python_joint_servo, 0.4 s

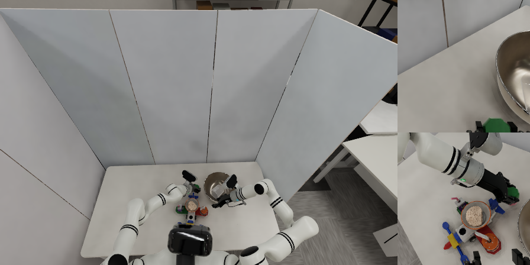R joints 28 63 -108 -94 104 70 -21, 332 -168 229, 12 57 -81, 76 -58 -29, 51. L joints -70 -114 136 42 123 34 -195, 496 -59 84, 45 -39 -80, -65 -76 1, 39. Camera -84 -34 1295, 66 -4 -75, -4 -100 1
right.servo_j([0.497, 1.107, -1.893, -1.647, 1.809, 1.214, -0.363])
right.gripper.move(0.051)
left.servo_j([-1.223, -1.985, 2.374, 0.725, 2.146, 0.600, -3.408])
left.gripper.move(0.039)

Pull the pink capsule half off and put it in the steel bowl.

right.servo_j([0.700, 1.124, -1.891, -1.843, 1.800, 1.230, 0.171])
left.servo_j([-1.243, -1.788, 2.303, 1.023, 2.088, 0.813, -3.525])
left.gripper.move(0.022)
